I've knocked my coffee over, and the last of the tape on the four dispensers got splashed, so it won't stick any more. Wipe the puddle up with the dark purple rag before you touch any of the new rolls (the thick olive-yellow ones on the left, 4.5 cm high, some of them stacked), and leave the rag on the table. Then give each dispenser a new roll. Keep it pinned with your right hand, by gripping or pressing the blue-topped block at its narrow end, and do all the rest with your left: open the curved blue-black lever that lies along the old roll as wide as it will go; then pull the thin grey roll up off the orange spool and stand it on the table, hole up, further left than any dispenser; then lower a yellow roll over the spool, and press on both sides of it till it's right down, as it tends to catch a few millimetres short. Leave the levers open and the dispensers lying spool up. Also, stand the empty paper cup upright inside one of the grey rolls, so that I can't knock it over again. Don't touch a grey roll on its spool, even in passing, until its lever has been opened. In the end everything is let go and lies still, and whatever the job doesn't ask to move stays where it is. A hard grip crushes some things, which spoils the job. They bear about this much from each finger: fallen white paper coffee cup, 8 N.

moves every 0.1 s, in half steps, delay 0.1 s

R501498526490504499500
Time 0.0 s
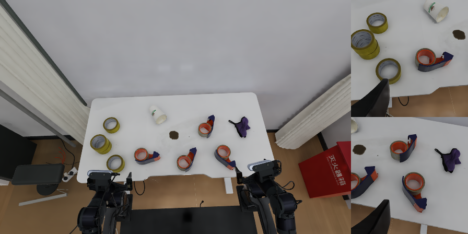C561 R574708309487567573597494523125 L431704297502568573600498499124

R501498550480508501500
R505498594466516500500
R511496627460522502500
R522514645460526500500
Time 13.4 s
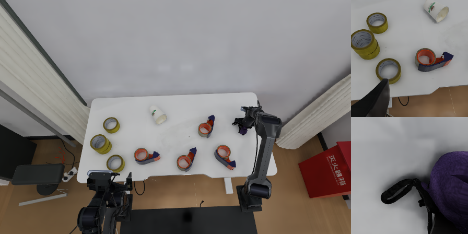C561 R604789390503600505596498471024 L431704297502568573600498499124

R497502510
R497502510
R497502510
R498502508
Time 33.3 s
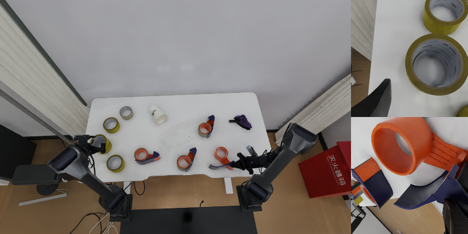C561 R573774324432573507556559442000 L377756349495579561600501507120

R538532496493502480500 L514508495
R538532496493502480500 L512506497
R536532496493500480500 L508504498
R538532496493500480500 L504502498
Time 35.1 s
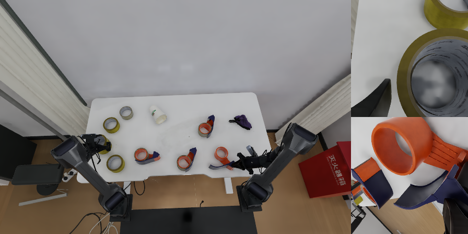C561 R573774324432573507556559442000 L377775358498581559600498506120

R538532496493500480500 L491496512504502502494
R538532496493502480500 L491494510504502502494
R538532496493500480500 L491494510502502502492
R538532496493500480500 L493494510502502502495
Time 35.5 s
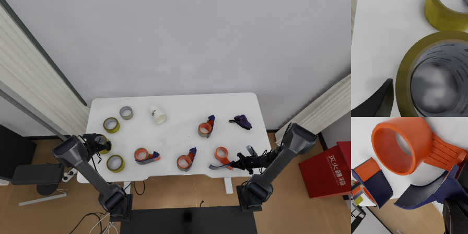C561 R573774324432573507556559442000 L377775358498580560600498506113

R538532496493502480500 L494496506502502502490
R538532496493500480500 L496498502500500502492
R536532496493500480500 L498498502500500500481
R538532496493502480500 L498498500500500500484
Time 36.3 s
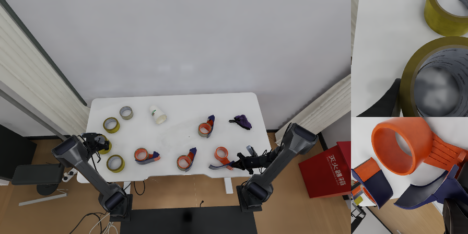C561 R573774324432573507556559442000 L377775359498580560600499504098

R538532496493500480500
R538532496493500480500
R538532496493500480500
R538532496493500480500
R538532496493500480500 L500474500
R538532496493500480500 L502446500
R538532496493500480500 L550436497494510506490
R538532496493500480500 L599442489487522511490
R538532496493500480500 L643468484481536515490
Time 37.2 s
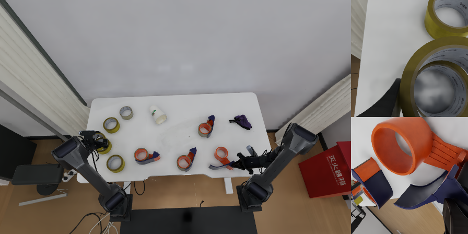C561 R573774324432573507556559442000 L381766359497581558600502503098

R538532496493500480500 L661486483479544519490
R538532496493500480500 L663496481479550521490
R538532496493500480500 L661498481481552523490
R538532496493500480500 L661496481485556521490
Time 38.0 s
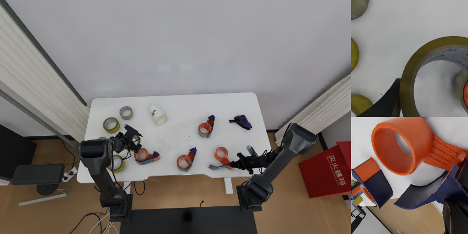C561 R573774324432573507556559442000 L435763355508591540581517444098

R538532496493500480500 L659494485493560514490
R538532496493500480500 L661492489495556512490
R538532496493500480500 L661496489493554510490
R538532496493500480500 L661500485492552508490
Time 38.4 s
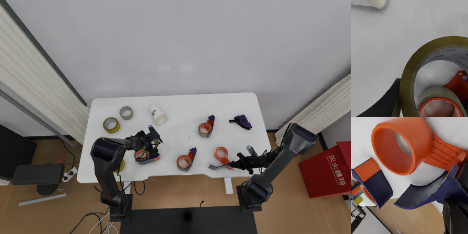C561 R573774324432573507556559442000 L462761353514593534558520421098

R538532496493500480500 L661502481490550503490
R538532496493500480500 L661500481490544499490
R538532496493500480500 L661500481490540497490
R538532496493500480500 L661500481490538493490
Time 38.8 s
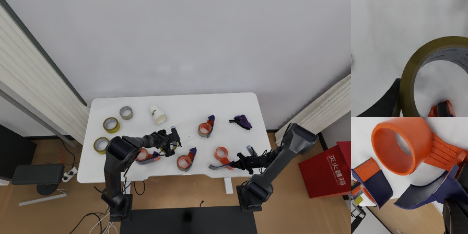C561 R573774324432573507556559442000 L489761351521595525536516408098

R538532496493500480500 L663500481488536491490
R538532496493500480500 L663500481489536487490
R538532496493500480500 L663500481487536483490
R538532496493500480500 L663498479487536479490
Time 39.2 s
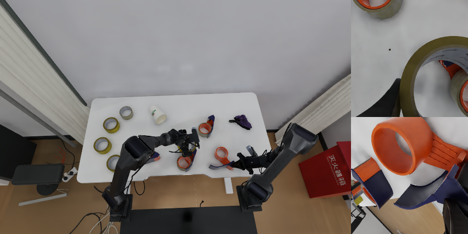C561 R573774324432573507556559442000 L517762349531594514520508402098

R538532496493500480500 L663498479487536477490
R538532496493500480500 L664496477490536471490
R538532496493500480500 L665496477490536467490
R536532496493500480500 L649502478494534468490
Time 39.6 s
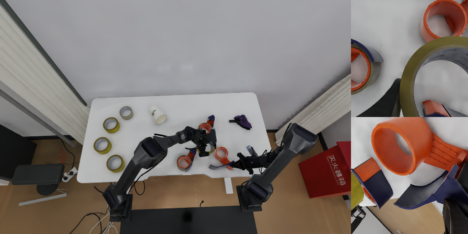C561 R573774324432573507556559442000 L544762347547588501502500400098

R538532496493500480500 L635506479496532468490
R538532496493500480500 L595524483497522478490
R538532496493500480500 L561540485499514486490
R538532496493500480500 L531530490500508494490
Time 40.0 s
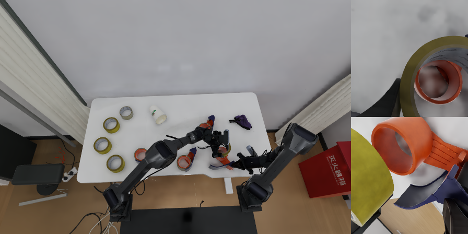C561 R573774324432573507556559442000 L562767345558581493490498401098

R538532496493500480500 L514514493500506496490
R538532496493500480500 L510498497502504496490
R538532496493500480500 L508488498
R538532496493500480500 L508490500
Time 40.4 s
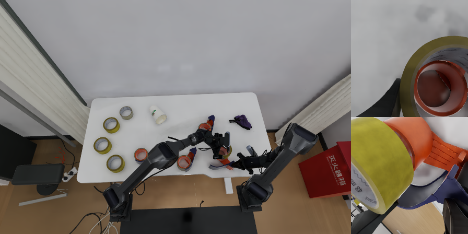C561 R573774324432573507556559442000 L562770345558581491489497401098

R538532496493500480500 L508490500
R538532496493500480500 L506490500
R536532496493500480500 L504494498
R538532496493500480500 L502496498
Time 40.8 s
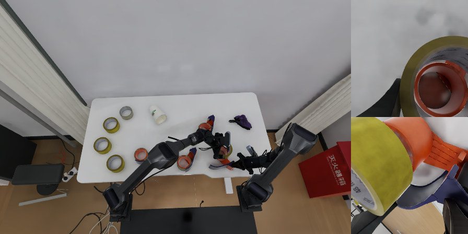C561 R573774324432573507556559442000 L563769345559580491488498401098

R538532496493500480500
R536532496493500480500
R538532496493500480500
R538532496493500480500
R538532496493500480500 L502512498
R538532496493500480500 L502528496
R538532496493500480500 L502526496
R538532496493500480500 L500524496
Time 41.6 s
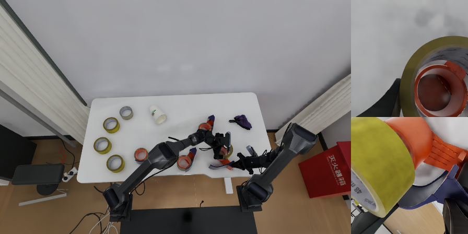C561 R573774324432573507556559442000 L564770344560580492488499401098

R538532496493500480500 L498518498
R538532496493500480500 L500512498
R538532496493500480500 L498512498
R538532496493500480500 L498510498
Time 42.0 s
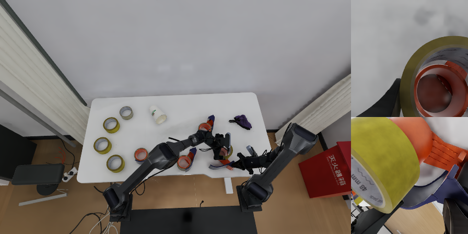C561 R573774324432573507556559442000 L564771344560580492488499401098

R538532496493500480500 L498518500
R536532496493500480500 L498524500
R538532496493500480500 L500530500
R538532496493500480500 L500528502
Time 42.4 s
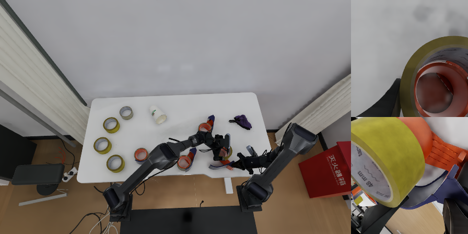C561 R573774324432573507556559442000 L563775343559580491488498401098

R538532496493500480500 L502514504
R538532496493500480500 L502506502
R538532496493500480500
R538532496493500480500 L502496502
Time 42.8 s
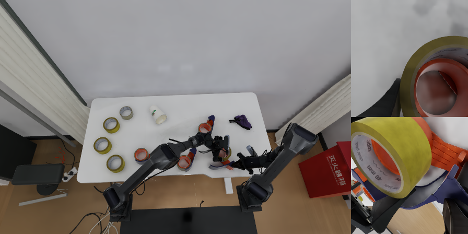C561 R573774324432573507556559442000 L563777343559580491488498401098

R538532496493500480500 L502496502
R538532496493500480500 L502496502
R538532496493500480500 L502496502
R536532496493500480500
R538532496493500480500
R538532496493500480500 L498518500
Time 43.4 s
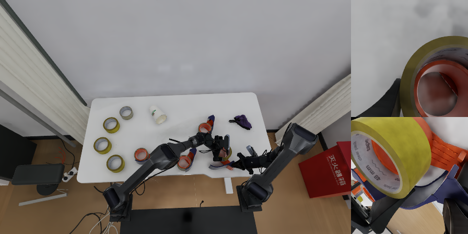C561 R573774324432573507556559442000 L564777344560580492488499401098

R538532496493500480500 L498538500
R538532496493500480500 L498546500
R538532496493500480500 L498546500
R538532496493500480500 L469584480495504514490
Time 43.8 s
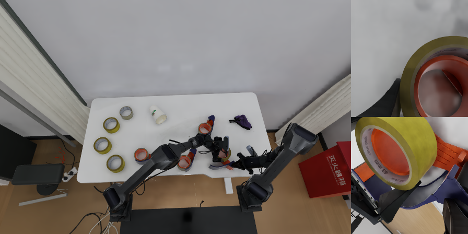C561 R573774324432573507556559442000 L563783344559580492488499401098

R538532496493500480500 L438624459491510526490
R538532496493500480500 L423638448488512531490
R538532494493500480500 L413644439486514535490
R538532494493500480500 L465560472493506514514
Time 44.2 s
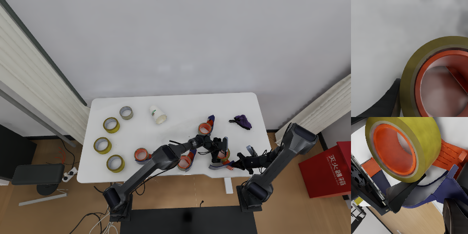C561 R573774324432573507556559442000 L563785344559580492487499401098

R538532494493500480500 L514474507500496494510
R536532494493500480500 L514478505498496494508
R536532494493500480500 L516468509500496494500
R536532494493500480500 L508458502
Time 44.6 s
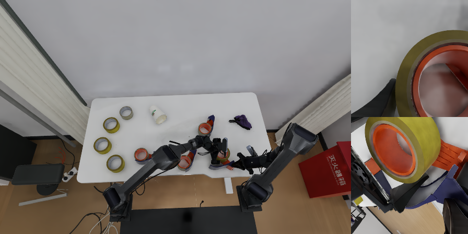C561 R573774324432573507556559442000 L564785344560580492487500401108

R538532496493500480500 L498450496
R538532496493500480500 L496438494
R538532496493500480500 L492436492
R536532494493500480500 L490462491
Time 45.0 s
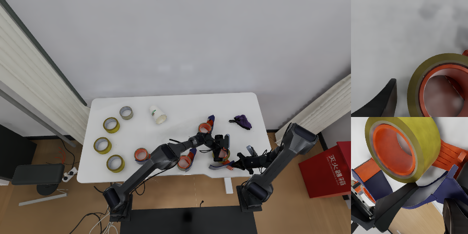C561 R573774325432573507556559442000 L565774345562578494489501401108

R536532494493500482500 L490488491496502506500
R536532494493500482500 L488508491496502506470
R536532494493500480500 L488514491496502506470
R536532494493500480500 L490530493498502506483
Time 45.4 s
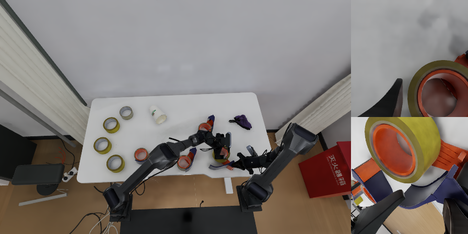C561 R573774325432573507556559442000 L565771345562578493489500401081

R536532494493500480500 L490546493
R538532496493500480500 L475576485497504512500
R538532496493500480500 L459600474495506520500
R536532496493500480500 L444612465493510526500
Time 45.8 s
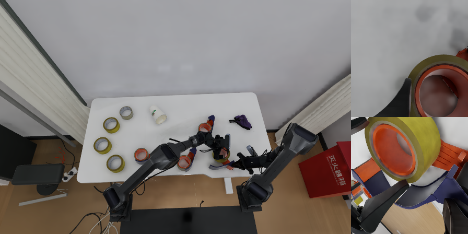C561 R573774325432573507556559442000 L564778344559580491487498401080

R536532494493500480500 L432620456490512530500
R536532494493500482500 L434616458490510528500
R536532496493500480500 L438612461490510528500
R536532496493500480500 L438610463491508526500
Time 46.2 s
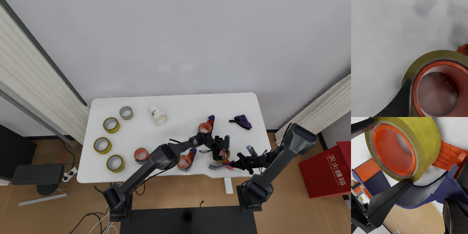C561 R573774325432573507556559442000 L564778344559580491487499401080

R536532494493500482500 L438610463491508526500
R536532494493500480500 L438612463489508525500
R536532494493500480500 L438610463489508525500
R536532494493500480500 L438610463489506525500
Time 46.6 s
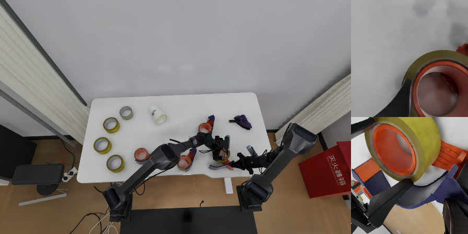C561 R573774325432573507556559442000 L564778343559580491486500401080

R538532496493500480500 L438610463489506525500
R538532496493500480500 L473542486493500510500
R538532496493500480500 L507474510498494494500
R516508499496500494500 L498458508
R494484504500502508500 L490444503
R502462504502502506500 L450432503496488504500
R512442505 L414434501494476508500
